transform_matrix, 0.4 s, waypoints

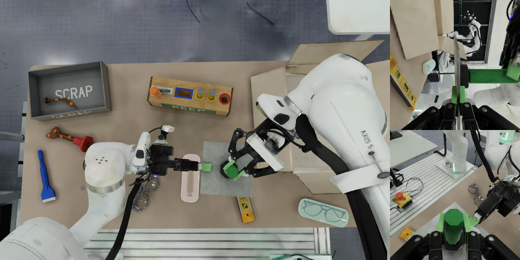R 418 -87 271, -63 62 -47, 71 71 -1, 29. L 422 -27 165, -8 -100 2, 1 2 100, 5. Camera 445 -2 904, 11 1 -99, 1 -100 -1
right matrix: -0.321 0.707 -0.631 0.418 0.338 0.708 0.621 -0.087 0.885 -0.014 -0.466 0.271; gripper: 0.029
left matrix: 0.996 0.008 -0.084 0.422 -0.084 0.016 -0.996 -0.027 -0.007 1.000 0.017 0.165; gripper: 0.005

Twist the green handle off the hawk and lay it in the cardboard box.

right matrix: -0.322 0.708 -0.628 0.417 0.338 0.706 0.622 -0.087 0.884 -0.012 -0.467 0.319; gripper: 0.000
left matrix: 0.996 0.008 -0.085 0.422 -0.085 0.008 -0.996 -0.027 -0.007 1.000 0.009 0.162; gripper: 0.000
